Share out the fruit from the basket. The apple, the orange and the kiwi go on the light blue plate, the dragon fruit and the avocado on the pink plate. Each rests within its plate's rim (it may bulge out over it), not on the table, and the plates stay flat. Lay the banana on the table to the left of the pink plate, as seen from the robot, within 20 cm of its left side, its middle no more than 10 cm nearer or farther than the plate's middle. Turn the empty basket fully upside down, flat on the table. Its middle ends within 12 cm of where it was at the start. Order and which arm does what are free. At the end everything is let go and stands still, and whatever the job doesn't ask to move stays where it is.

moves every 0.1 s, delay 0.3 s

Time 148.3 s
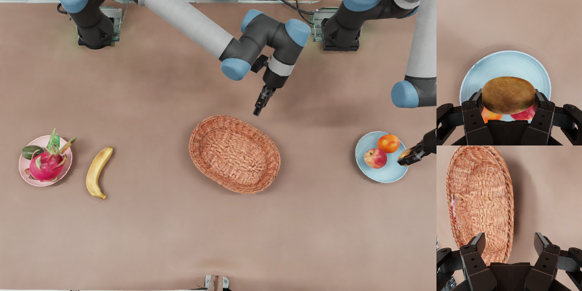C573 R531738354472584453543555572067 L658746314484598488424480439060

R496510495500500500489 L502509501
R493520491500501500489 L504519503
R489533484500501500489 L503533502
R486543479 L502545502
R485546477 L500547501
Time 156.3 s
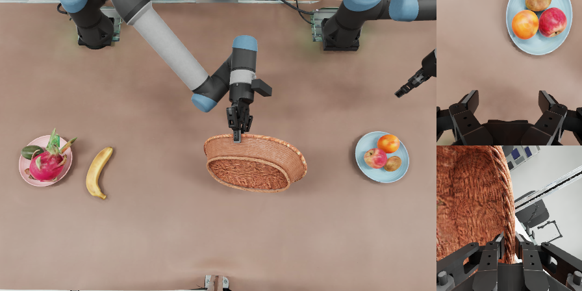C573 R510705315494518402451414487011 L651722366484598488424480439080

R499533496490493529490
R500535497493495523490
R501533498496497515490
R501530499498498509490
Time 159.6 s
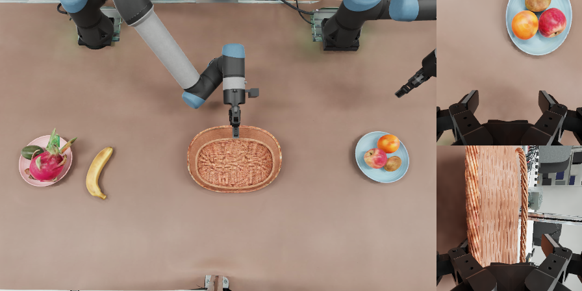C573 R509739328503540408501408460085 L651722366484598488424480439080

R497532514506501500500
R498530517504500500500
R498528522
R498526526
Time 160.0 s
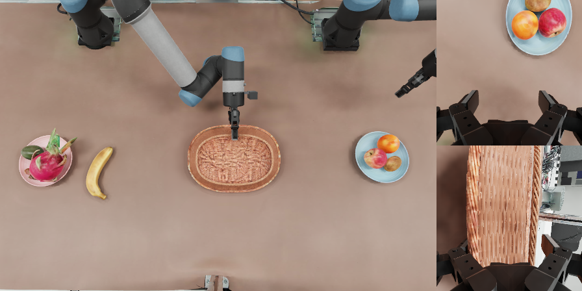C573 R509750332503551414501414449085 L651722366484598488424480439080

R498520533
R497515539
R497507546
R497500552502501501500
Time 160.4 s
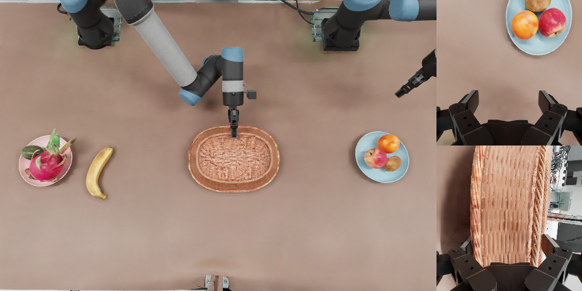C573 R509756336503553415501415447085 L651722366484598488424480439080

R497483553505501501500
R497469553507501501500
R497450549510500501500
R496436544511500500500
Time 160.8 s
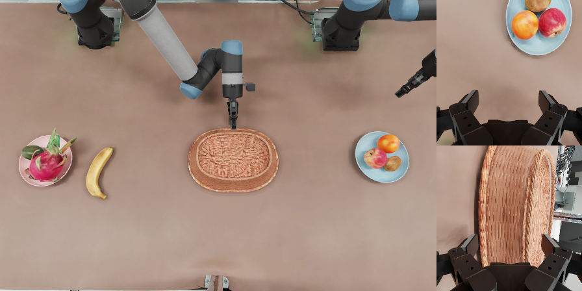C573 R509759346503554416501416446085 L651722366484598488424480439080

R497426537511500500500
R496421531510500500500
R497427524509500500500
R497434519509500500500
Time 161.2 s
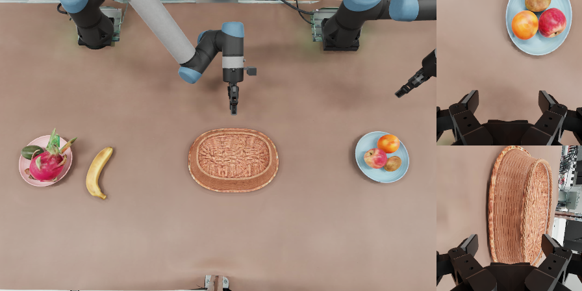C573 R508749358502560420502420440085 L651722366484598488424480439080

R497450513506500500500
R498462509504500500500
R498475505
R499484503
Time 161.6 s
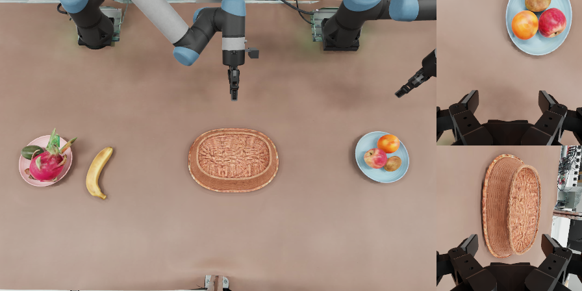C573 R508732364502566425502425434085 L651722366484598488424480439080

R499490502
R500493501
R500494501
R500495501
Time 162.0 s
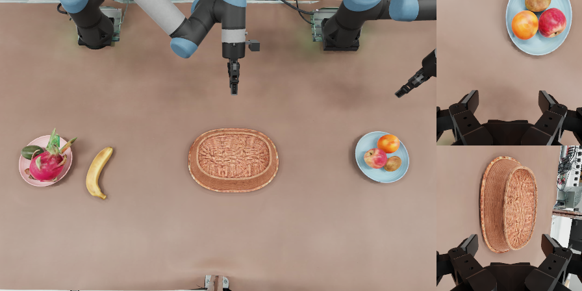C573 R508726365502568427502427432085 L651722366484598488424480439080

R500497501
hold
hold
hold
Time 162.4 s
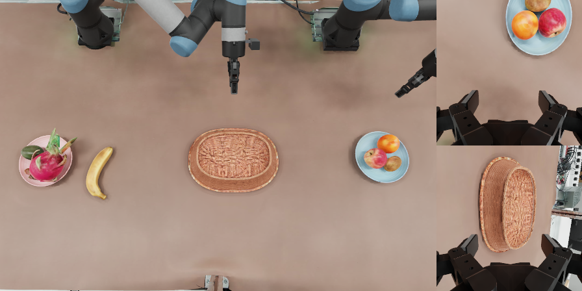C573 R508724366502568427502427432085 L651722366484598488424480439080

hold
hold
hold
hold
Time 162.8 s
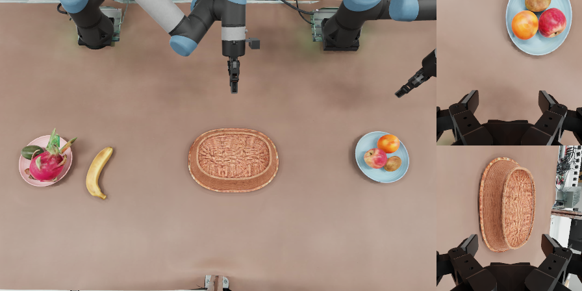C573 R508724366503568427502427432085 L651722366484598488424480439080

hold
hold
hold
hold
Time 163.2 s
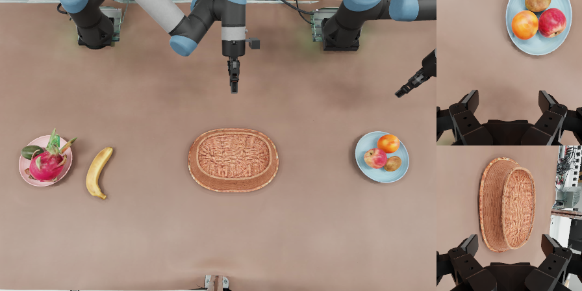C573 R508724366503568427502427432085 L651722366484598488424480439080

hold
hold
hold
hold
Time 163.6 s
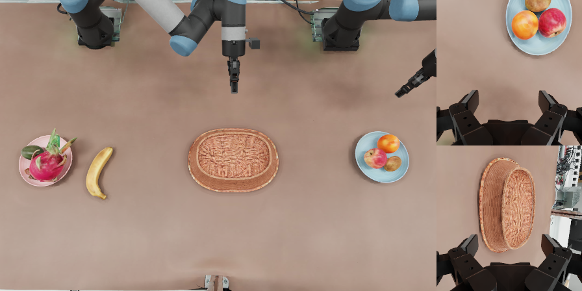C573 R508724366503568427502427432085 L651722366484598488424480439080

done
